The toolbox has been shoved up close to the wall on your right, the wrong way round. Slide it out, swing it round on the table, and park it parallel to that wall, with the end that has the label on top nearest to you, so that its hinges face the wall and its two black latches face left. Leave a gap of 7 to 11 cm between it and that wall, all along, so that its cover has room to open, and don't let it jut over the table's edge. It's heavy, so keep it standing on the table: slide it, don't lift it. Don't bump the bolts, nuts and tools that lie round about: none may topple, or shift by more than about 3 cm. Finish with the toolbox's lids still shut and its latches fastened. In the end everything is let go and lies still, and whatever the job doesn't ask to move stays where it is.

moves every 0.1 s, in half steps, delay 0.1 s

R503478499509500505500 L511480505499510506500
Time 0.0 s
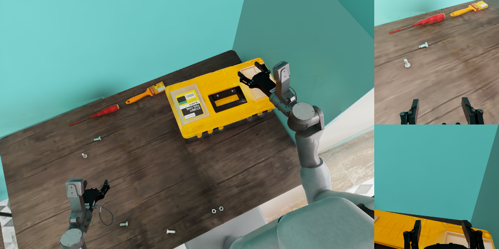C567 R554705390448519583585498553070e615742277 L412753296500560580600497502071e471733189

R506456499515500509500 L524458510499518513500
R510428492526502516500 L543432522497532524500
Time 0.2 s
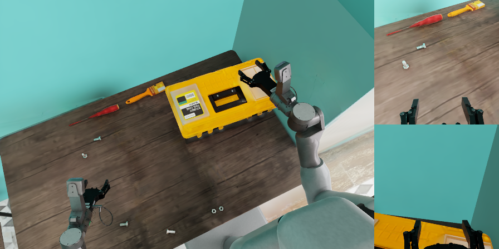C567 R555700390448512584585498553070e615743276 L414749297503560580600501495071e468731189

R516404486534502521500 L559420529494542529500e434438478
R522400476536502522500 L568416535492544532500e420422481
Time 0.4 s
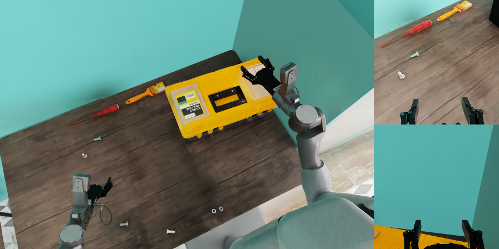C567 R556690389448497585585498552070e615743274 L420740300509562578598510481071e462726187

R527400472537502523500e516504482 L572426535488544535500
R531402465537502523500e520504482 L581434540486546531500
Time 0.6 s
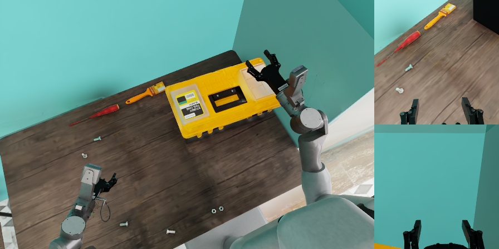C567 R559678386449480584586498551070e616744272 L427733303513566574591521465071e455718187

R534408460535504519500 L580436545487546529500
R538408450537502520500 L578444545488542528490e427394539
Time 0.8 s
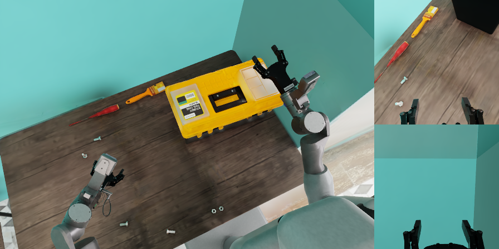C567 R561671382451469582586498550070e617744271 L434729306517570569585526453071e449712189

R542408444539502521500 L576450544486540527490e438400551
R546416437536502522500 L559464534485534524483
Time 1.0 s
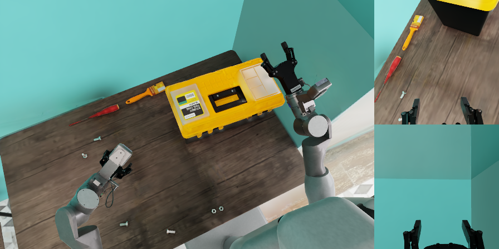C567 R567658375456450575587497549070e617744268 L444723312521577560571531437062e442701196

R548418433536502522500e521500485 L556464535490530517488
R552424426536502522500e530500486 L552468534492528514483
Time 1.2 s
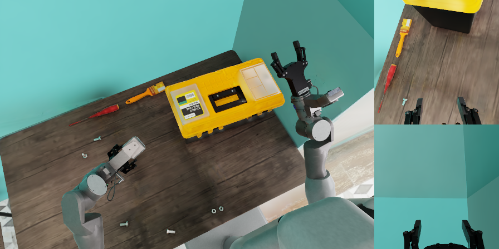C567 R572649368462437567588499548070e618745266 L449720315522581554562532428052e439697203

R551430421537502520500 L552472534492526514488e480438556
R555436414537502520500 L547476531492524514483
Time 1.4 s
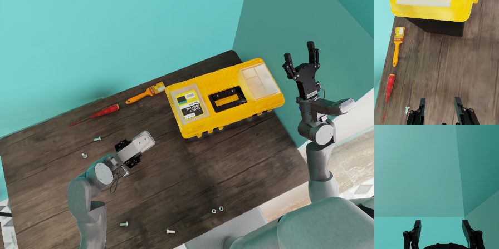C567 R577642359468425558588498547070e620745265 L455717318524584549553531421042e437692209

R559440412536502522500 L543478529492524514488
R561448408536502522500e518500483 L553480532490528513482
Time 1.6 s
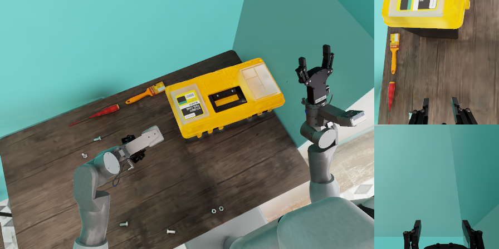C567 R582637352473418550588499547070e620745263 L458716320524586546547531417034e436687213

R561452404537502520500e523498486 L556480535488530516488e499406570
R547468423528502515500 L567478544487536518484e513392586
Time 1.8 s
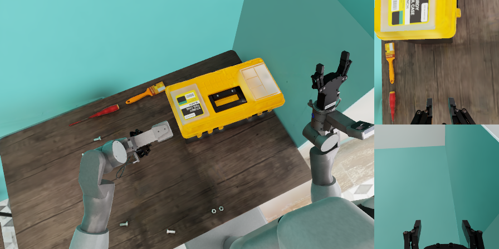C567 R590630340482408535589500546070e621745261 L467714324526589537533528410021e436677222

R536480442520502513500 L575476551486542519489
R518492471510500506500 L582480557486546519493
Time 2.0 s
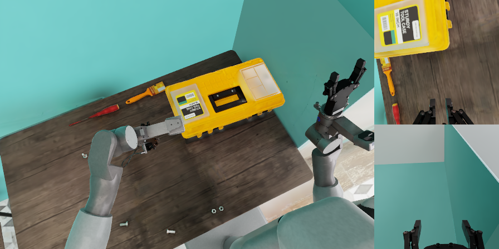C567 R594628333487405527589500545070e622745260 L475712329526592529517525405011e439667231

R505498491e522496502 L587486558487548518500
Re525496506 L585492560491550518500
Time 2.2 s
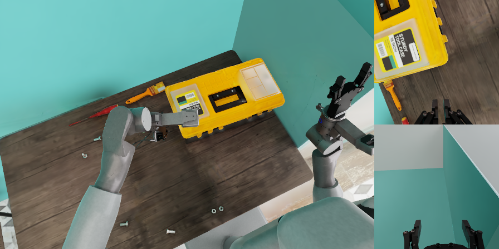C567 R595628332487404526589501545070e622745260 L482711333526594521502521402009e443659240

L583496560496550518500
L584504559501550517500
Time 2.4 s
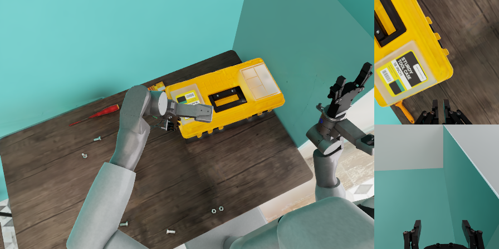C567 R595628332487404526589500545070e625744261 L492711340524596514483519403009e451651250

L582508557504550517500
L581514555508548514500e590484564
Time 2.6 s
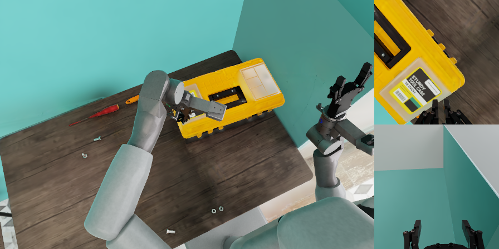C567 R595628332487404526589500545070e625744261 L501711346521597511463518409009e461648259

L576516552512548515500
L569518547518546516500
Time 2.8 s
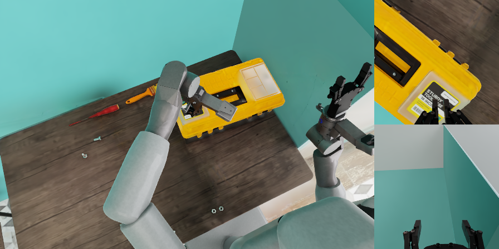C567 R595628332487404526589500545070e625744260 L509712351518598511446519418009e469646266

L569524545521546515500
Re512498503 L562530536520546517500
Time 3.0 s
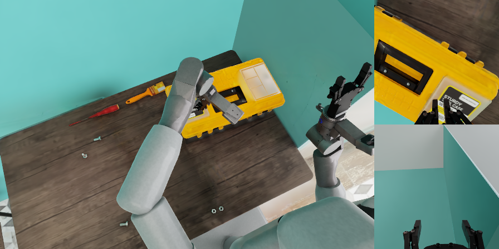C567 R595628332487404526589500545070e625744261 L518714358513598517429522433009e477647270

Re512498503 L555532534522544518500
L545530526520536517500e533496511
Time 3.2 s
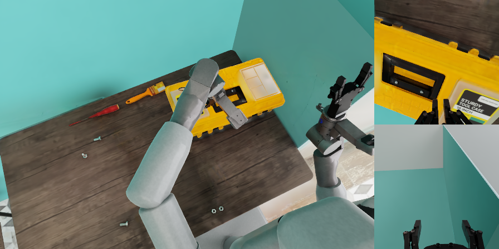C567 R595628332487404526589500545070e626744261 L523717362510596524417522448009e481647272

L536530518516532517500e527498510
L520520513509524515500
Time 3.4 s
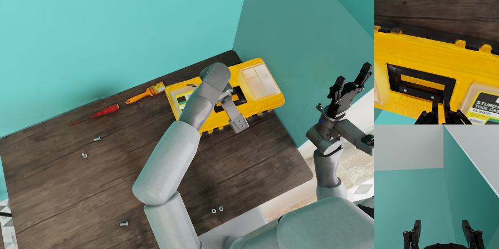C567 R595628332487404526589500545070e626744261 L527719364508596528412520456009e483647273

L515514507505516510500
L507510504502506504500
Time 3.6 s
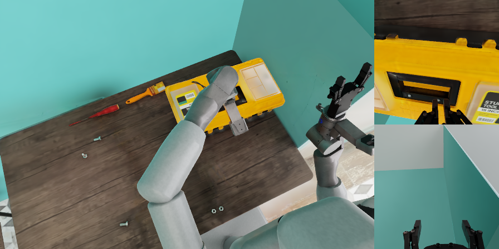C567 R595628332487404526589500545070e626744261 L529721365506595531408517464009e485647274

L504506498
hold
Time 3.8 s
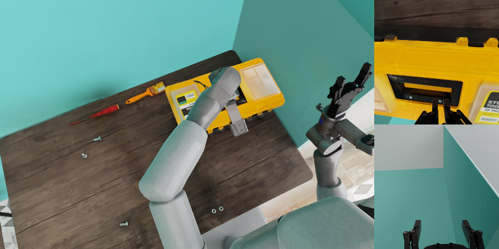C567 R595628332487404526589500545070e626744261 L529721365505595531407516466009e486647274

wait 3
L502506501
L505510503
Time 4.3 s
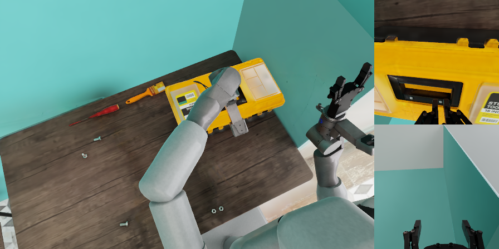C567 R595628332487404526589500545070e626744261 L529722365505595531408517465009e486648274

L507512504
L509512505501498498500
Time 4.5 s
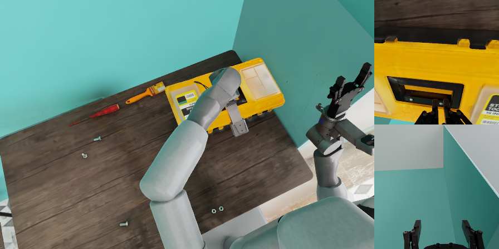C567 R595628332487404526589500545070e626744261 L530723365505595531408517465009e486648274

L506512506e492522505
L507512504e491524506
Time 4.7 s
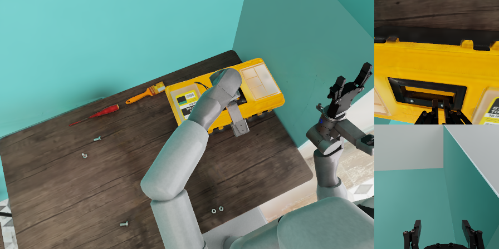C567 R595628332487404526589500545070e626744261 L530724366505595531408516465009e486650275

L509508501
L505508503
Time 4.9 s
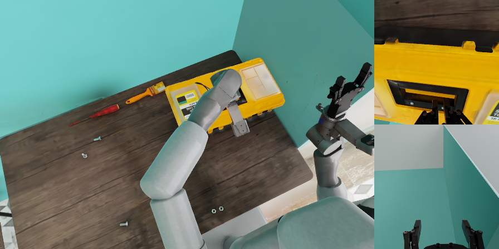C567 R595628332487404526589500545070e626744261 L531725366506595531408517465009e486651275

L501510506
L502508504
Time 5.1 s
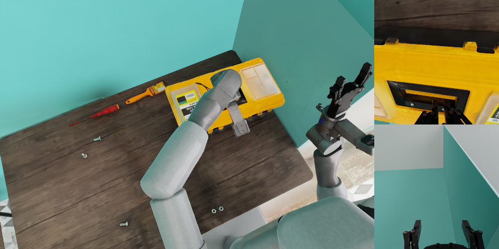C567 R595628332487404526589500545070e626744261 L531726367506595531408517465009e486652276

L501508503
L502510504e493518503
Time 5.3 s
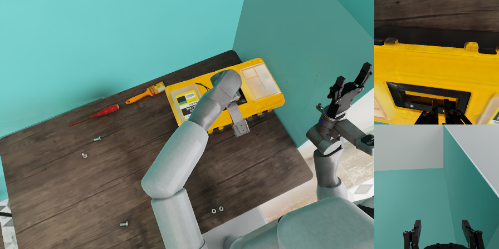C567 R595628332487404526589500545070e626744261 L531727367506595531408517464009e486653276

L501508503e492518502
L506510501
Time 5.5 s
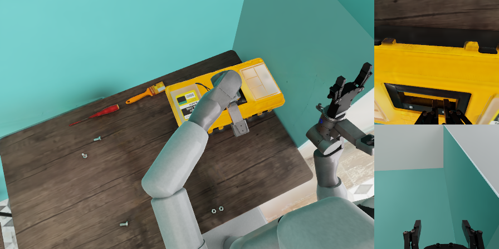C567 R595628332487404526589500545070e626744261 L531727367505595531408517465009e486654276

L502510504
L502508504
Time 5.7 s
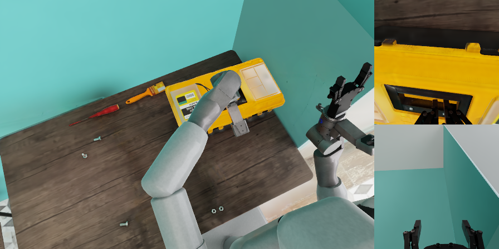C567 R595628332487404526589500545070e626744261 L531728368506595531408517464009e486655277

L501508503
L502512504
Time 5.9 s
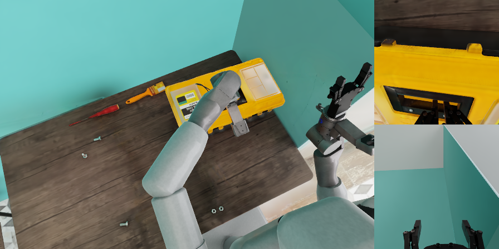C567 R595628332487404526589500545070e626744261 L531729368506595531408517464009e486656277

L502510501
L502510501e494516501
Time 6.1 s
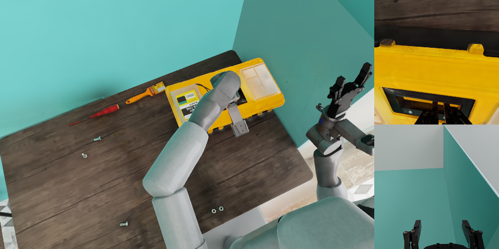C567 R595628332487404526589500545070e626744261 L532730368506595531408517464009e486657277

L502512504e495518504
L503510502
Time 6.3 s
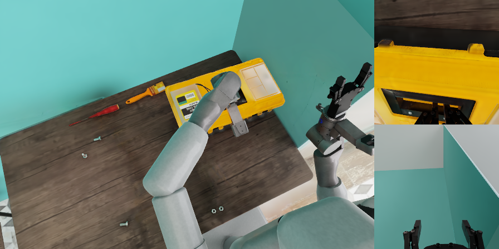C567 R595628332487404526589500545070e626744261 L532730369506595532408517465008e486658277

L500500500
L500500500
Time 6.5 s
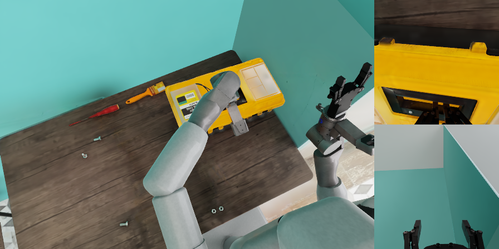C567 R595628332487404526589500545070e626744261 L532730369506595532408518465008e486659278

hold
hold
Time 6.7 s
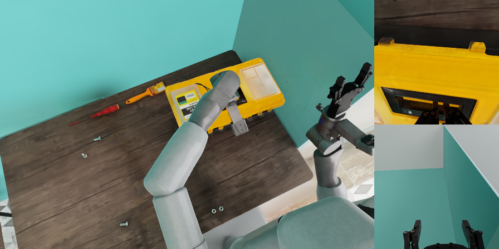C567 R595628332487404526589500545070e626744261 L531730369506595531408517465008e486659278

hold
hold
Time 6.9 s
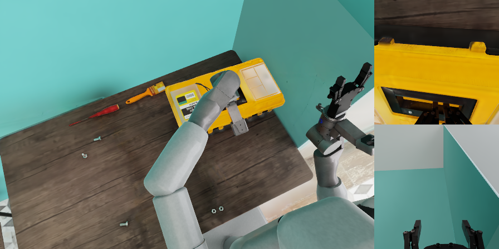C567 R595628332487404526589500545070e626744261 L531730369506595531408517465008e486659278

L497500489
L494500480494500501500
L488500469489500503513
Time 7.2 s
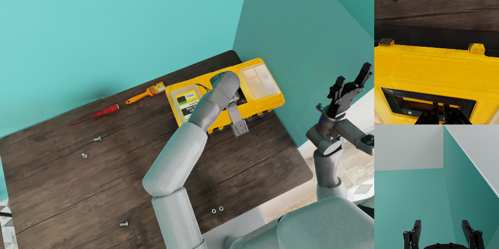C567 R595628332487404526589500545070e626744261 L531730368506595531408517464008e486658277

L489500460487502502513
L489500456486502501520
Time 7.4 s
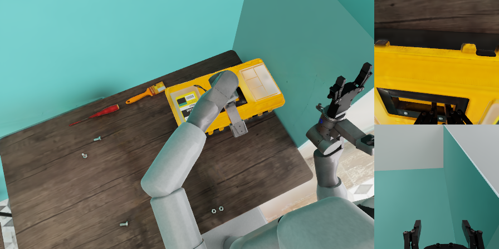C567 R595628332487404526589500545070e626744261 L530730365505596527408516463015e485658277

L486504454485502502514
L485504456485500505527
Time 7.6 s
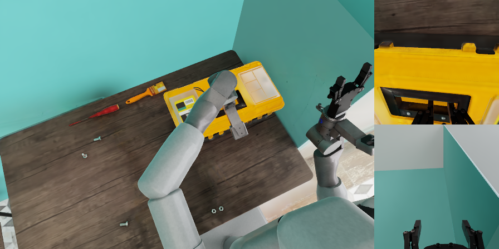C567 R595628332487404526589500545070e626744261 L530730361506597523408515463025e483657276

L485504456485500505522
L489504456486500508534e502472492
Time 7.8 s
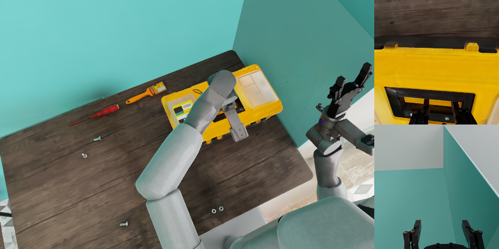C567 R595628332487404526589500545070e626744261 L529729356506598517408512462046e482655275

L493506458487500506525e509468494
L491506473491502506515
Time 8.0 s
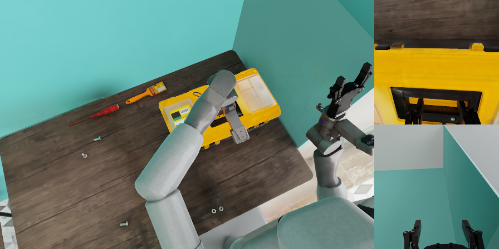C567 R595628332487404526589500545070e626744261 L529729352505599512408509461066e483653275

L485504479494500506500
L483504478492498505500
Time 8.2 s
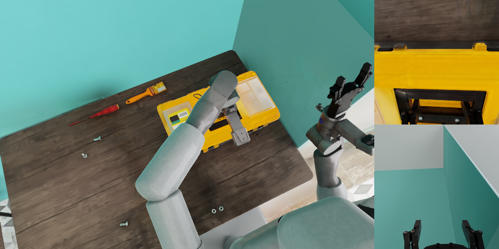C567 R595628332487404526589500545070e626744261 L529730351504599511408508461068e483652275

L482506475492500505500e504476493
L486506480493500503500e509472494
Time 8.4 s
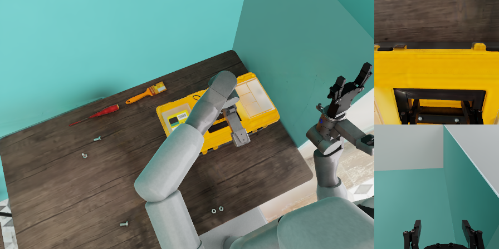C567 R595628332487404526589500545070e626744261 L528730349504600508408507460069e483651274

L485504482494500506500
L486504484494500506500
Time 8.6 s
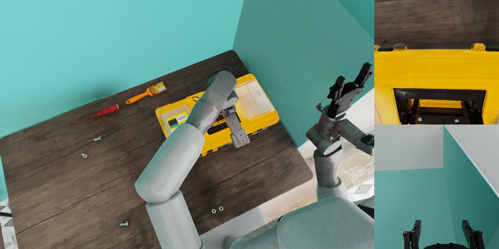C567 R595628332487404526589500545070e626744261 L528730347504600507408506460069e483649274

L487506483494500506500
L487506483495500504500
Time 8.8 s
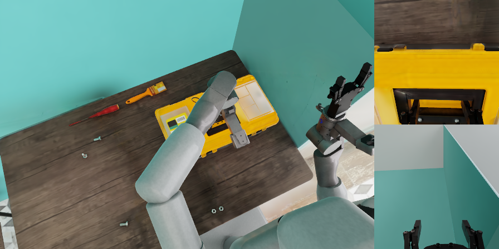C567 R595628332487404526589500545070e626744261 L527730346503600505408504460069e484648273

L489506484e509480494
L490504489e510480495
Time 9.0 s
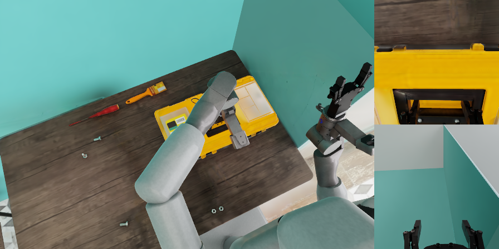C567 R595628332487404526589500545070e626744261 L527730345502600504409504460069e484647273

L490504494
L493504496
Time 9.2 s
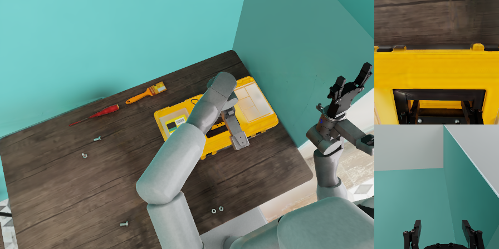C567 R595628332487404526589500545070e626744261 L526730344502600504409504460069e484645273

L493504496
L492504498
L492504498
L493504496
L493504496
L491504495496490502500
L493504493496478502500
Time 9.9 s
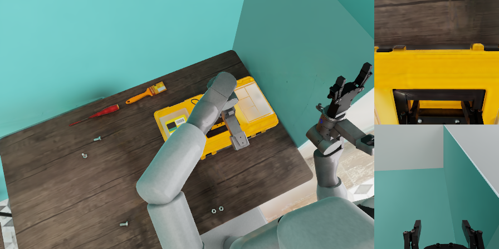C567 R595628332487404526589500545070e626744261 L526730344502600503410503457069e485645273

L493504489499468502500
L495504485497464501500
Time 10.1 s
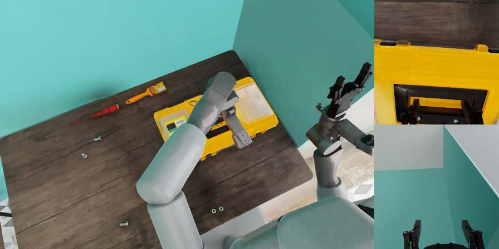C567 R595628332487404526589500545070e626744261 L526730344502600503414503450069e484645272

L493502489497462501500
L489502495499460502500
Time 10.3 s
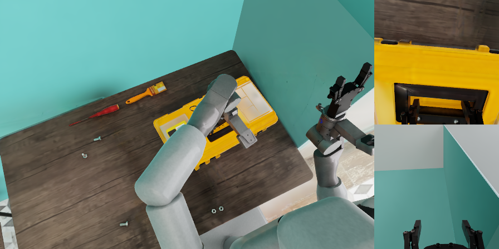C567 R595628332487404526589500545070e626744261 L527730342502600502421503439069e484644272

L489502495499460502500
L491502495499460502500
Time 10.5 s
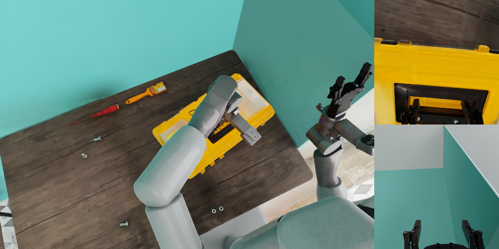C567 R595628332487404526589500545070e626744261 L526730341501600502432502426069e484643271

L493502496499460502500
L493502496500460500500
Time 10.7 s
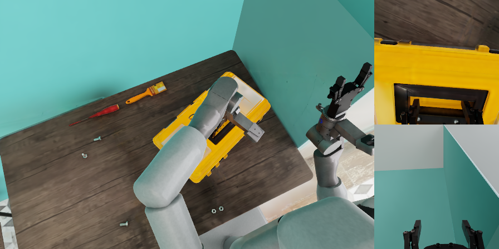C567 R595628332487404526589500545070e626744261 L526731341501600502444502418069e484642271

L496502495500460500500
L496502495499460502500e507488497
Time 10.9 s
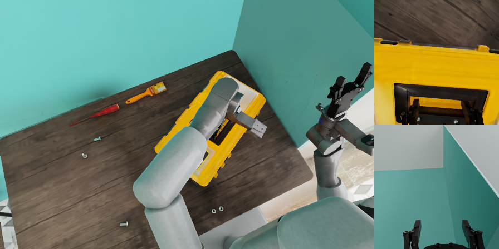C567 R595628332487404526589500545070e626744261 L526730340501600502453502412069e484641270

L499502497499460502500
L499502497501460503500
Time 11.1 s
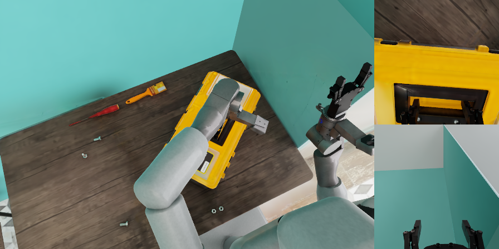C567 R595628332487404526589500545070e626744261 L526731340501600502466502406069e484641270

L501500498502460501500
L506500499500460500500
